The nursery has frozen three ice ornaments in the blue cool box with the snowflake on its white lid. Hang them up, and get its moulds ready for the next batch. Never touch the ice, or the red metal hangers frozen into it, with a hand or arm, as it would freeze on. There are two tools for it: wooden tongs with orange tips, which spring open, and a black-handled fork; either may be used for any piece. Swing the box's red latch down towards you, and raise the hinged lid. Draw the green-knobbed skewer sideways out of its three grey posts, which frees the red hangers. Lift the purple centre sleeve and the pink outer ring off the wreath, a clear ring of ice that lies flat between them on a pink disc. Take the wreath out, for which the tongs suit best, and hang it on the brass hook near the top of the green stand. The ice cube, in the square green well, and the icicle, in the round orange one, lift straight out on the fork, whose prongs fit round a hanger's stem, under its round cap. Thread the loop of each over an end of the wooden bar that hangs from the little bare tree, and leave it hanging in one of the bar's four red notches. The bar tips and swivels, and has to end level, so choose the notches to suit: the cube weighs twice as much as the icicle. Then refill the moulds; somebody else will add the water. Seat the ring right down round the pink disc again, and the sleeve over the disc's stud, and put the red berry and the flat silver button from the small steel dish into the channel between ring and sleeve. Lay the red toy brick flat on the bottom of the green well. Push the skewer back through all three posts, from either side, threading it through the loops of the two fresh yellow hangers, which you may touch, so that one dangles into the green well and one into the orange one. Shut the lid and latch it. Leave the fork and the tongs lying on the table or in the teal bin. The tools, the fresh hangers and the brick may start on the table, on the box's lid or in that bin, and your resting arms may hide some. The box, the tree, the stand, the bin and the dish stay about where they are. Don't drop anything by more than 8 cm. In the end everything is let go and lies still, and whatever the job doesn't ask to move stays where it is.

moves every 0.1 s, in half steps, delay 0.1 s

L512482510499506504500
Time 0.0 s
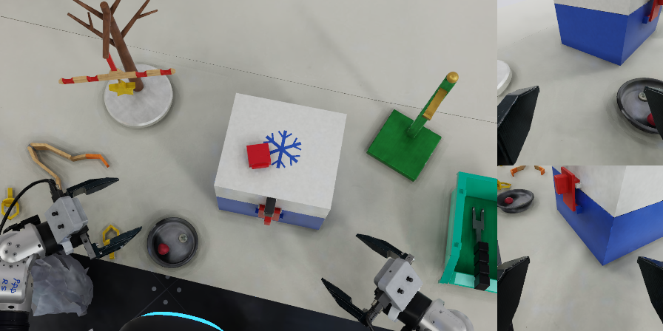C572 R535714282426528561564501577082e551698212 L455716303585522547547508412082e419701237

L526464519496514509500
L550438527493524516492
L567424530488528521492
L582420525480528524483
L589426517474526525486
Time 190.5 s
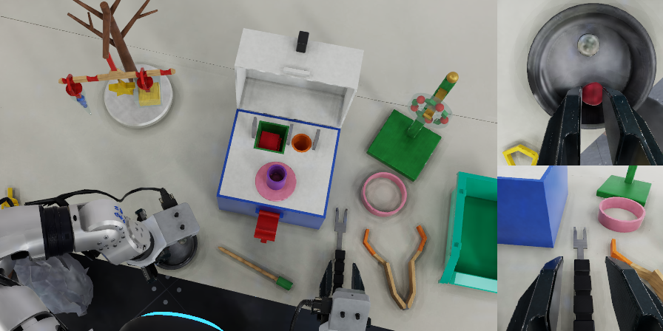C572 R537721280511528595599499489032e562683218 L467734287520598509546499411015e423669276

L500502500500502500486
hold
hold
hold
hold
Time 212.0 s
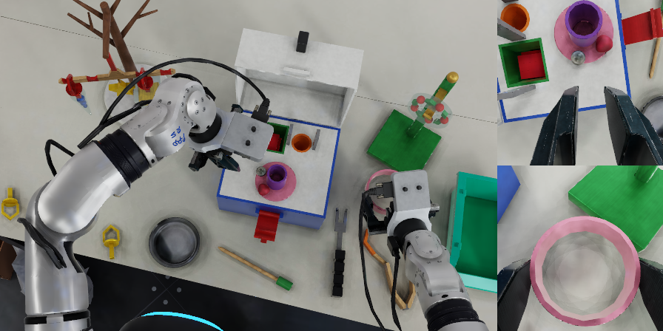C572 R558725312490566575599499514072e564673238 L497701314540590485462501408020e450657286

R473444497501482504490 L456512482503530506508
R467434496501476504490 L450514481503530506508
R467424496501474504490 L442514483505532507505
R458428496501472506490 L443518478503534507507
R456428496501470506490 L441522477503536507507
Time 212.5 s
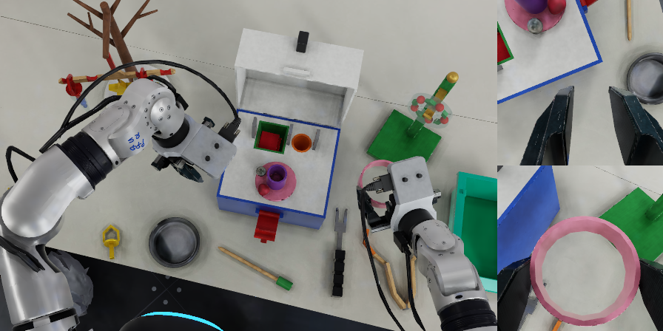C572 R551712311476566571595501530072e565665236 L485702310534592479442503418028e440656284

R456428496501472504490 L441524479503534506500
R455430497500472502490 L441528477503534506507
R450434495500472502490 L438532475503534506506
R451438497503472504490 L440532475503534506500
R441448501503472504490 L440534473501536506505
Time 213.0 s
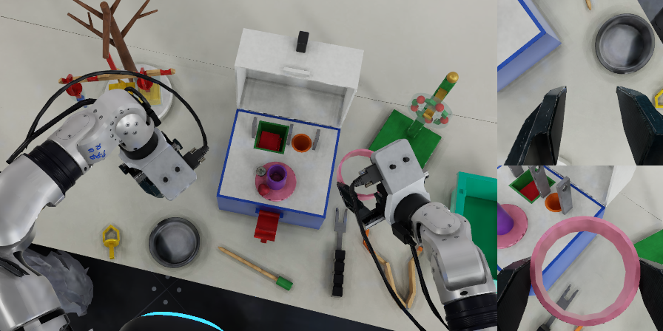C572 R540697310459565564586505551072e564661238 L472706306526593475425503434039e432658282

R431454503503470504490 L435538472502538508500
R435458502504472501490 L438536473501534506500
R435474502504470501490 L435538472501534506500
R427486504504468501490 L433542470501538506500
R438492504504472501490 L442538475501532506500
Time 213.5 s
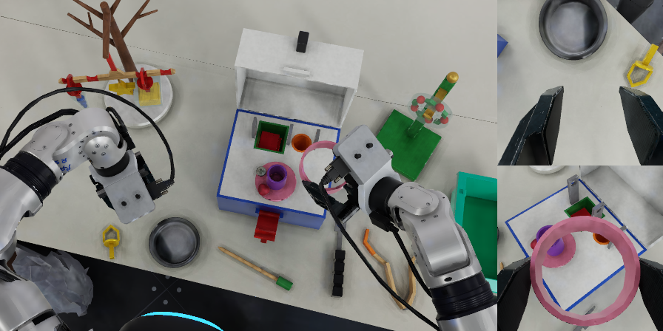C572 R523690310441563551569506573072e562661245 L457714300515595471409501458043e426660279

R444508505504472497490 L442536475501534504500e488504492
R442522505505466495490 L438538473501536504500e488504490
R447532508505460495490e476532545 L440534475499532506500
R461534510505460495490e476530543 L453528479499524504500
R484518511504476497490 L473518485498514502500
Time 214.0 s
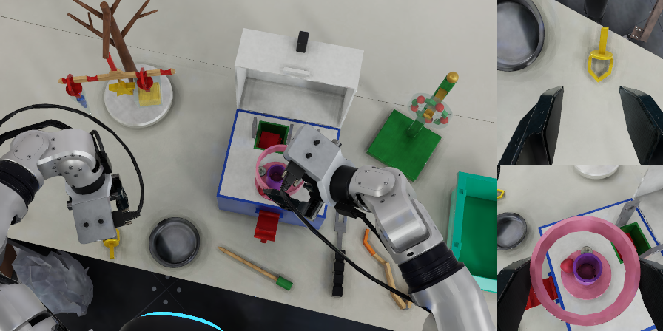C572 R510695310431564535548504587072e559664253 L447720296507595471402501478043e424662277

R496516509504486497490 L484512491498508502500
R495520507504490497490 L493506493
R491524506504490499490 L493506495
R497520505502494500490 L495506493
R499514504 L495506495
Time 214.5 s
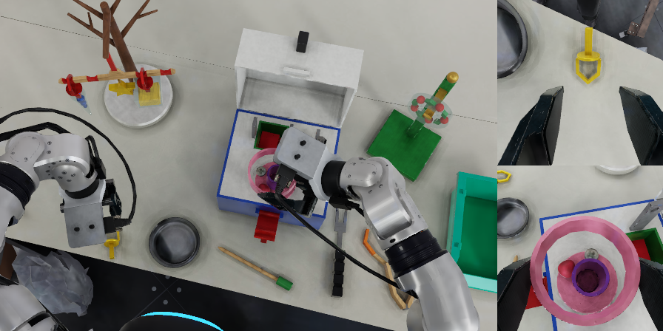C572 R508702311429565527538503592072e556668256 L444721295505596471402500482043e423662276

R499510504 L497506494
R496510503 L497504496
R496510503
R496510503
R497510505
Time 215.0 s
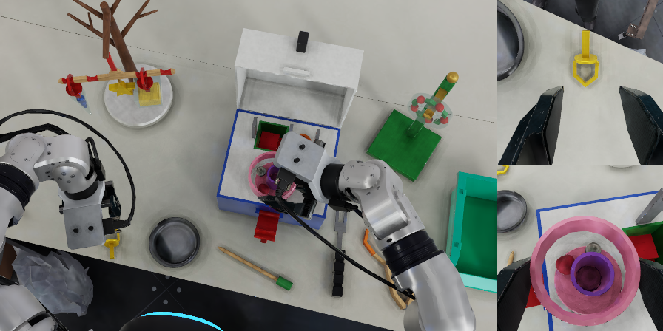C572 R509706311429565526537503593072e556670257 L444721295505595470402500483043e423662276

R499504504
R499498504
R499494504
R498494502
R498494502
R498494502
R498494502
R498494502
R498496502
R498496502
R498496502
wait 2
R500508502502498498490
R500516502
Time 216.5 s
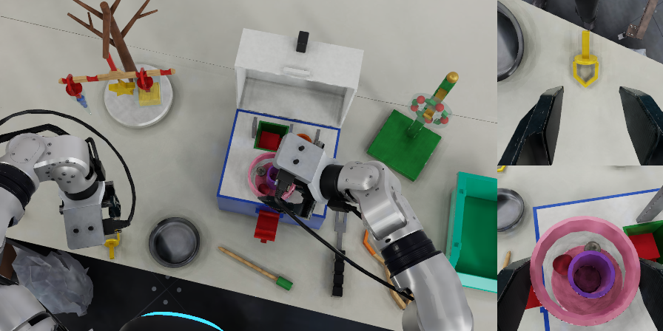C572 R508707312429565527537502593072e555671257 L444721295505595470402500483043e423662276

R502520502503500495490
R506524499
R507524497
R507520497
R510516498
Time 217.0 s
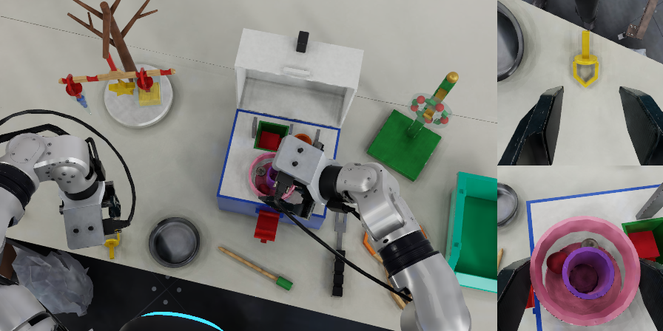C572 R509709312430565528537499593072e555672257 L444721295505595470402500483043e423662276

R511514496
R511514494
R507512493
R507510495
R505510495
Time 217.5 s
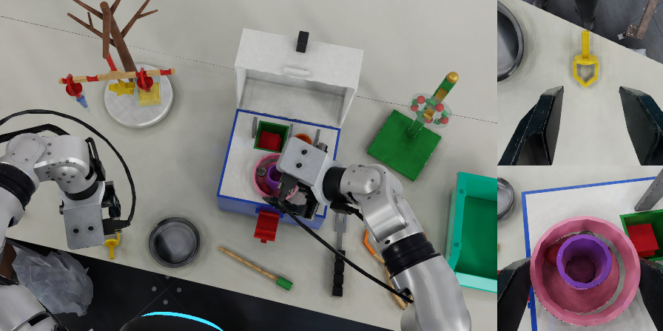C572 R510710312430565529537499593072e555673256 L444721295505595470402500483043e423662276

R503510495
R503508495
R503508495
R503508495
R504508497
R504508497
R504508497
R502506498
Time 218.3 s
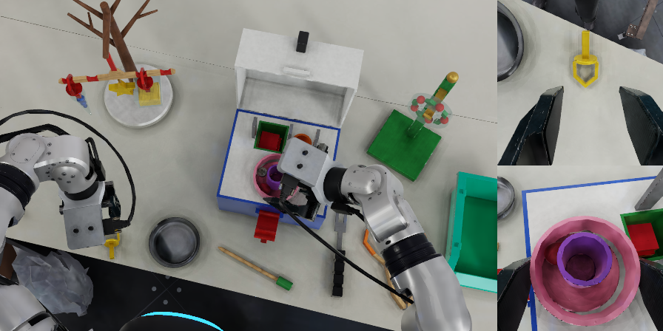C572 R511710312430565529537498593072e556673256 L444721295505595470402500483043e423662276

R502506498
R502506498
R502506498
R502504498
R500504498
R500504498
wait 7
R497504494
R496506491
R496506491
R497506493
R499500496
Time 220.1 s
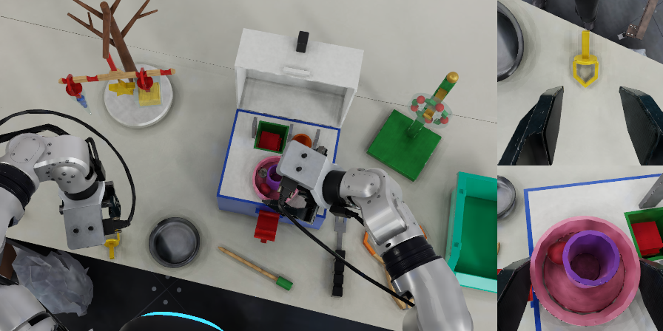C572 R510711312430565529537499593072e556673256 L444721295505595470402500483043e423663276

R497500496
R497500496
R497500496
R497500496
R497500496
R497500496
R497500496
R497500496
R497500496
R497500496
R497500496
R497500496
R497500496498498500514 L504516497498498500500
R497500496498498500510 L506534497
R497500496498498500508 L506540497498496500500
R495490505 L506536499
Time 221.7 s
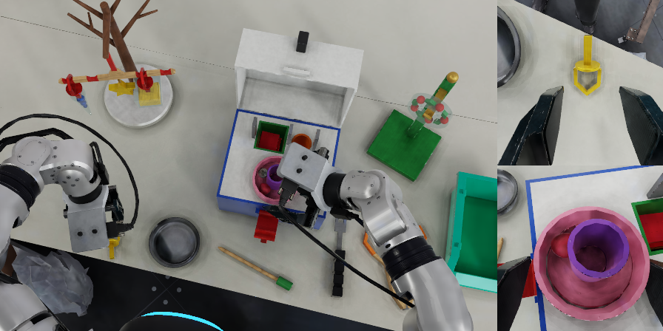C572 R511713310431567527538501593080e556673255 L444725294505595468402499482043e423664277

R499474504 L504528501
R500460502 L502522502
R502452502 L502516502
R499454504507500503500 L502510502
R499460506507500503500 L502508502
